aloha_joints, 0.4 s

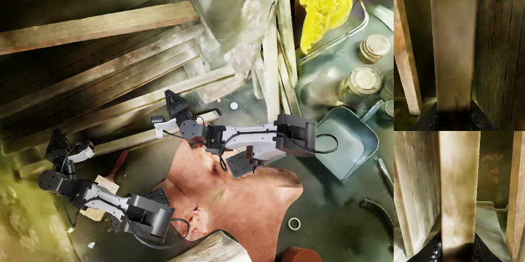R joints 60 70 27 32 52 -80, 280 -19 413, 99 12 -11, 11 -1 99, 21. L joints 47 61 24 25 53 99, 300 347 414, 98 -14 -12, -12 1 -99, 21. Camera -110 55 1513, 21 -10 -97, -41 -91 0
[0.816, 1.057, 0.411, 0.439, 0.934, 1.736, 0.22, 1.047, 1.215, 0.476, 0.560, 0.905, -1.398, 0.22]

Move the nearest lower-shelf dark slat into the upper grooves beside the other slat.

[0.847, 0.977, 0.735, 0.218, 1.009, 1.569, 0.00, 1.072, 1.121, 0.806, 0.279, 0.968, -1.565, 0.00]
